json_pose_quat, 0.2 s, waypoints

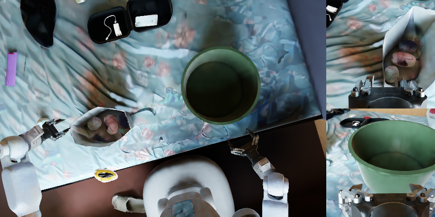R 290 -335 204, 76 21 -61, 26 -97 0, 103. L 552 445 274, 19 -38 -91, -93 -36 -4, 46. Camera 445 -63 1488, 5 3 -100, -27 -96 -5
{"right": {"position": [0.290, -0.335, 0.204], "rotation": [0.059, -0.890, -0.116, -0.436], "gripper": 0.103}, "left": {"position": [0.552, 0.445, 0.274], "rotation": [0.106, 0.801, -0.557, 0.190], "gripper": 0.046}}

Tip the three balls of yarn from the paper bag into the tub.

{"left": {"position": [0.550, 0.440, 0.268], "rotation": [0.138, 0.814, -0.528, 0.198], "gripper": 0.045}}
